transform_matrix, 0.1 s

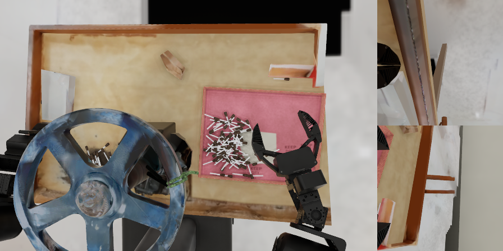R 469 -322 114, 92 29 -26, 29 -96 -3, 94. L 434 278 17, 49 -4 -87, 86 -8 50, 0. Camera 456 -206 874, -2 11 -99, 0 -99 -11
right matrix: 0.255 0.291 0.922 0.469 0.049 -0.956 0.288 -0.322 0.966 -0.028 -0.259 0.114; gripper: 0.094
left matrix: 0.093 0.865 0.494 0.434 0.996 -0.083 -0.043 0.278 0.004 0.496 -0.869 0.017; gripper: 0.000

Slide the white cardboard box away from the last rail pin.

left matrix: 0.093 0.864 0.496 0.452 0.996 -0.083 -0.042 0.274 0.005 0.497 -0.868 0.017
